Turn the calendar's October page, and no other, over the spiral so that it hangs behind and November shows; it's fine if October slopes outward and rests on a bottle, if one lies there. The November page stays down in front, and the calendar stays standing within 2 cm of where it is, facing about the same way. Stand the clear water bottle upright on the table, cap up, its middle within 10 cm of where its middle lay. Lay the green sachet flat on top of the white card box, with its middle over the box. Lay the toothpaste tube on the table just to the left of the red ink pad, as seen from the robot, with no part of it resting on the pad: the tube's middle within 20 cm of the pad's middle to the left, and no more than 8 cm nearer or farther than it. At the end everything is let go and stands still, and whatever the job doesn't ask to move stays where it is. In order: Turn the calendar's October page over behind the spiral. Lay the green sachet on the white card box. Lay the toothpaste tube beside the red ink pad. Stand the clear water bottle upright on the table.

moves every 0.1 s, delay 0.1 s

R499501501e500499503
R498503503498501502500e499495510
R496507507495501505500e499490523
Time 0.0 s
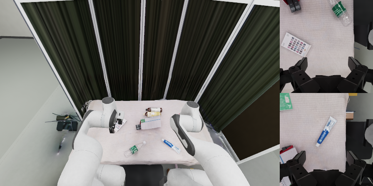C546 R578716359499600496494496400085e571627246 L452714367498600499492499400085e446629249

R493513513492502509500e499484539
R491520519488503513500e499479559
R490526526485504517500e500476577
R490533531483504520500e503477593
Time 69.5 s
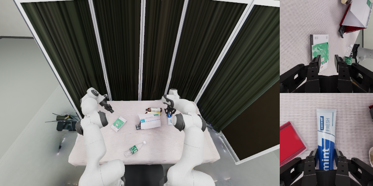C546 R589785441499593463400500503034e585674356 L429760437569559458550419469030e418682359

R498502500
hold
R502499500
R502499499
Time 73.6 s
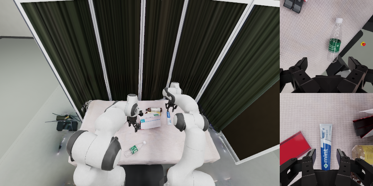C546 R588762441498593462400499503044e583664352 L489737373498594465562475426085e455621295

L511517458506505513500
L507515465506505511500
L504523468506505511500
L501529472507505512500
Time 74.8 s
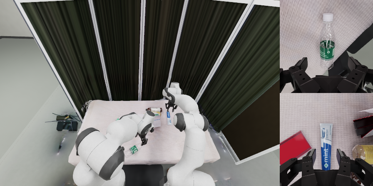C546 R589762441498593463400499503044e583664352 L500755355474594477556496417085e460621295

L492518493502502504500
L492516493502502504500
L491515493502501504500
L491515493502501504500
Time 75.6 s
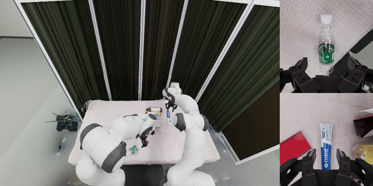C546 R589762441498593463400499503044e583664352 L501761354471593478555498417085e461622300

L490505496502501503500
L490505496502501503500
L492505496
L493504497
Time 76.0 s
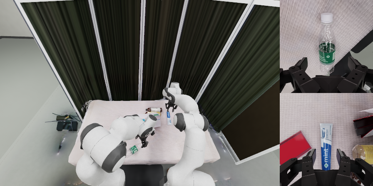C546 R589762441498593463400499503044e583664352 L500762353469593479554499416085e461622300

L495502499
L497500500
L498498501
L499498502
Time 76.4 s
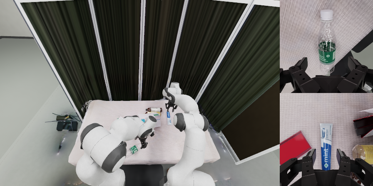C546 R589762441498593463400499503044e583664352 L499763353468593480554500416085e461622300

L500498501
L500498501
L500498500
L500498500
L500498500
hold
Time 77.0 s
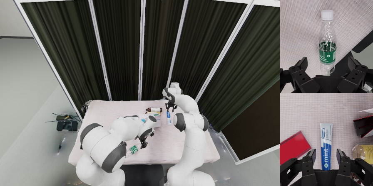C546 R589762441498593463400499503044e583664352 L499762353469593480554500416085e461622300

hold
hold
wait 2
L496512497
L492524494
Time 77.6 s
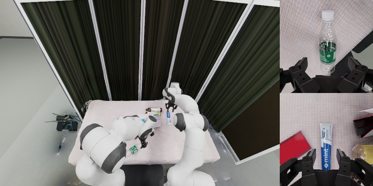C546 R589762441498593463400499503044e583664352 L499762353469593480554501416085e461622300

L489536493
L489543492
L494536494
L496534494
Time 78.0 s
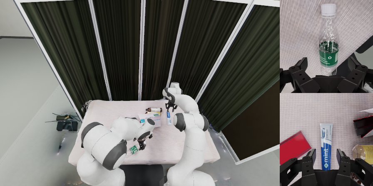C546 R589762441498593463400499503044e583664352 L495771350468593482553502415085e462623304

L497530497
L497528498
L497526498
L498524498
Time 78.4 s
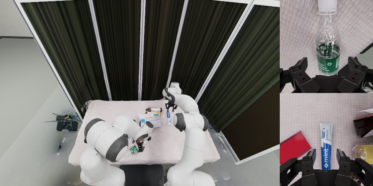C546 R589762441498593463400499503044e583664352 L493777349468593481553502415085e462625310

L500521498
L500518499
L501517499
L501516499
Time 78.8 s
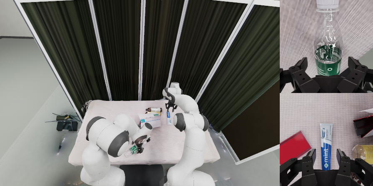C546 R589762441498593463400499503044e583664352 L492781348468593481553501415085e463626314

L501516499
L501514499
L502512499
L503509500
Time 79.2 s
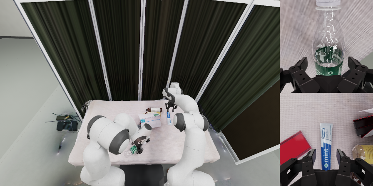C546 R589762441498593463400499503044e583664352 L491783348468593481554501416085e463627316

L504508500
L504507501
L504507501
L503506501
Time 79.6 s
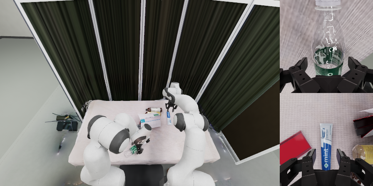C546 R589762441498593463400499503044e583664352 L491784348468593481554501416085e463627317

L502505501
L502503502
L502501502
L502500502
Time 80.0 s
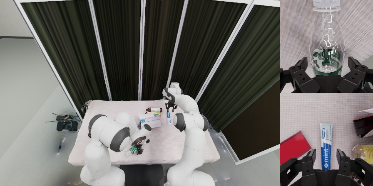C546 R589762441498593463400499503044e583664352 L491786348469593480554500416085e463628318

L501499502
hold
hold
L498499499
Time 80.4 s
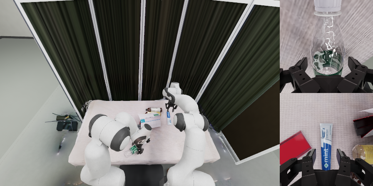C546 R589762441498593463400499503044e583664352 L492786348469593480554500416085e464628319

L498499499
L498499499
L498499499
L498499499
L498499499
L498499499499501500460
L498498499499501500460
L498498499499501500460
L498498499499501500460
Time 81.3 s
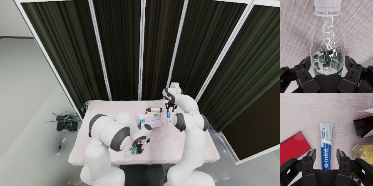C546 R589762441498593463400499503044e583664352 L492786348469593480554500416062e464628319

L498497499499501500460
L498496499500501500460
L499492499500500500460
L499487499500500500460
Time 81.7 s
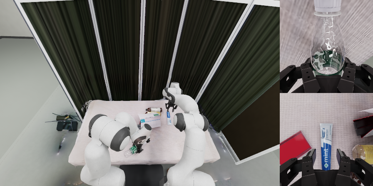C546 R589762441498593463400499503044e583664352 L492785348469593480554500416054e463628318

L500482499497505495490
L501477499495510489490
L501476499494514485490
L499476499494516483490
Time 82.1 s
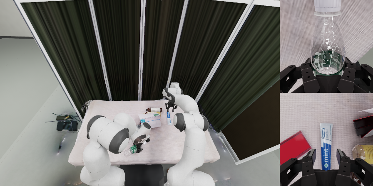C546 R589762441498593463400499503044e583664352 L492781348474594476547491412054e462626314

L499477499494516482490
L501479499494517481490
L501480500495517481490
L502481499494517481490
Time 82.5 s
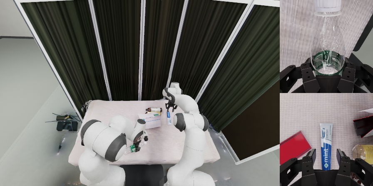C546 R589762441498593463400499503044e583664352 L492776348488595472528476407054e460623306

L502481498494517481490
L502480499493517481490
L501480499493517481490
L501481500492517481490
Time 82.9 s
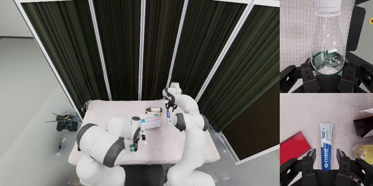C546 R589762441498593463400499503044e583664352 L492771347500594465505465406054e458622302

L503481502492517480490
L505481503492516480490
L506482504492516480490
L507482504492516480490
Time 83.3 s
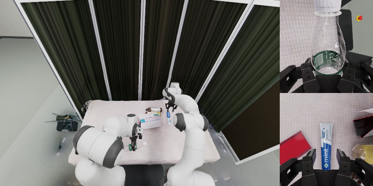C546 R589762441498593463400499503044e583664352 L492767347510589456482458411054e457622301

L507484504491516479490
L508485504491516479490
L508488504490516479490
L509490504490516479490
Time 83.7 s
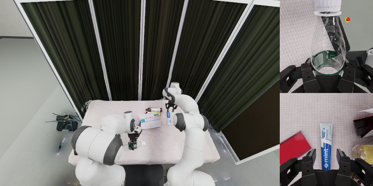C546 R589762441498593463400499503044e583664352 L491762346517583447458457420054e455622303

L509492505489516479490
L510494505489515479490
L509495506489515479490
L509496506489516479490
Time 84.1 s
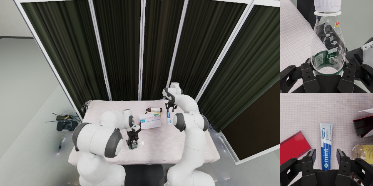C546 R589762441498593463400499503044e583664352 L492759345522573436437460433054e454624309

L508497507489516479490
L507499507489516480490
L505501507489517480490
L503502507489518480490
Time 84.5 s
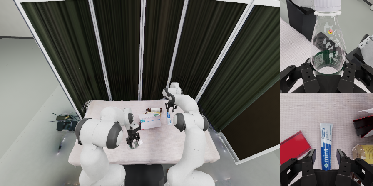C546 R589762441498593463400499503044e583664352 L493757345524562425420469449054e453627318

L503503507489518480490
L503505507490518481490
L503507507490517481490
L503508507489517481490
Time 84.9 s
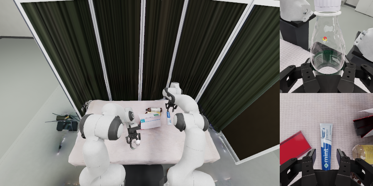C546 R589762441498593463400499503044e583664352 L493758345520551416408482466054e452632328

L504510507489518480490
L504512507489518481490
L505511507492513486490
L506511507494508491490
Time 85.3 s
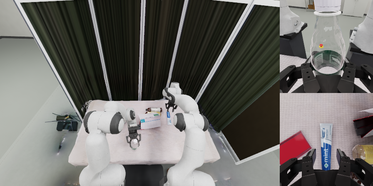C546 R589762441498593463400499503044e583664352 L492760345514540410401496483054e452638337

L505510506497504495490
L504509505498502497490
L503506505
L503506504
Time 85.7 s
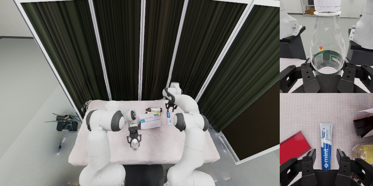C546 R589762441498593463400499503044e583664352 L493763346513538408401499486054e452642342

L503508504
L503508504
L503507504
L503507504
L503507504
L503507504
L503507504
L503507504
L503507504
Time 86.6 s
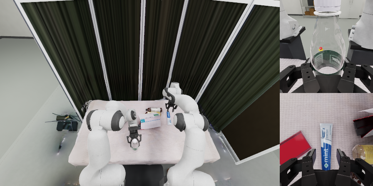C546 R589762441498593463400499503044e583664352 L493763346512537408401500487054e452643343

L503507503
L503507503
L503507502
L503507502
L503507502
L503505503501500500531
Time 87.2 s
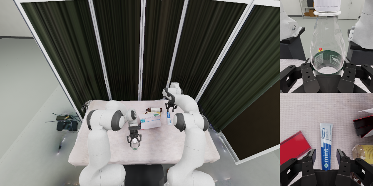C546 R589762441498593463400499503044e583664352 L493763346512536407401500487054e452644343

L503502503501500500531
L503502504501500500531
L503502503501500500524
L501498511502500500515
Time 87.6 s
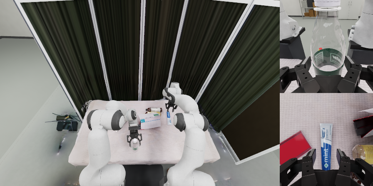C546 R589762441498593463400499503044e583664352 L493763347512536407401500487079e452644344

L499494520502500501506
L497488532
L495483540
L494480542
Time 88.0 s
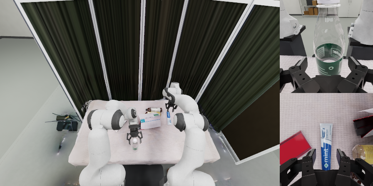C546 R589762441498593463400499503044e583664352 L493762354512538408401502488085e451646345

L495484531
L495474535498499502500
L494463541497499502500
L496468534498499503500
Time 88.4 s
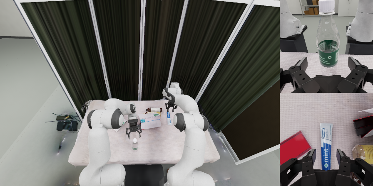C546 R589762441498593463400499503044e583664352 L491757364513538408401503488085e450648347

L497477524499499503500
L499487510499499503500
L501493501498500503500
L501494498498500503500
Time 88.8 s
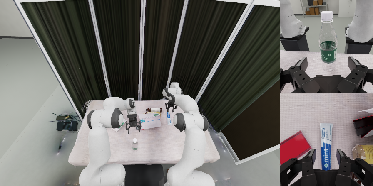C546 R589762441498593463400499503044e583664352 L490752371513538409401503487085e449649348

L501494498498500503500
L501494499
L501495500
L501496500
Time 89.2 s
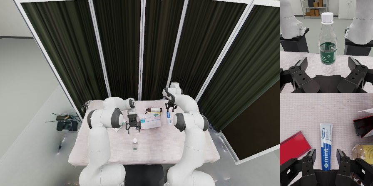C546 R589762441498593463400499503044e583664352 L490751370513537408401500487085e449649349

L501497500
L500498499
hold
hold
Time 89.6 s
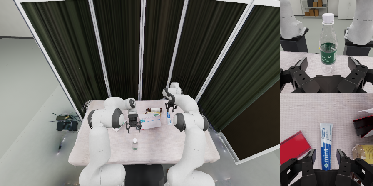C546 R589762441498593463400499503044e583664352 L491751371512537408401499487085e450649349

L500498499
L500498499
L500498499
L501498499
L501499498
L501500498
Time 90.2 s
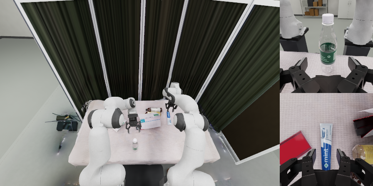C546 R589762441498593463400499503044e583664352 L490751371512537408401499487085e450649348

L501500498
L501501498
hold
hold
hold
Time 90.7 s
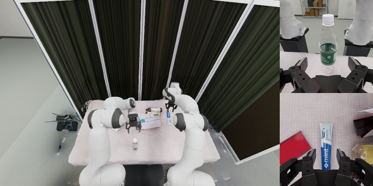C546 R589762441498593463400499503044e583664352 L490751370512537408401499487085e450649348

hold
hold
hold
hold
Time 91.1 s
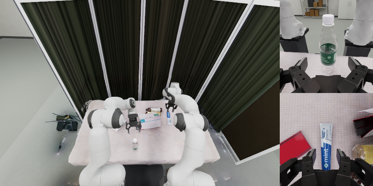C546 R589762441498593463400499503044e583664352 L491751370512537408401499487085e450649348

hold
hold
hold
hold
